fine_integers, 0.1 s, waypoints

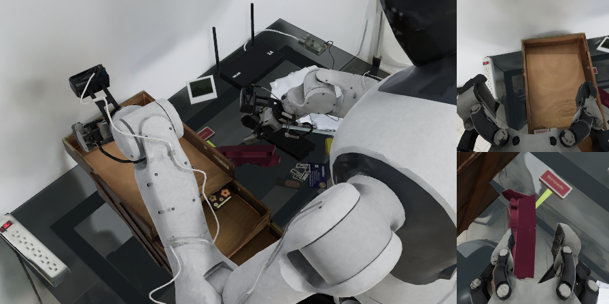R 467 -113 96, 56 49 -67, 65 -76 -2, 61. L 558 243 358, 79 -12 -60, -16 -99 -1, 120. Camera -110 595 1137, 42 -47 -78, -74 -67 0
46671,-11251,9573,-24656,-8943,-10921,6113,55804,24278,35790,27438,-2297,13750,12020

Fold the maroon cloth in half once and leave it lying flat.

44653,-9030,9073,-25184,-11307,-13183,6216,55804,24278,35790,27438,-2297,13750,12020
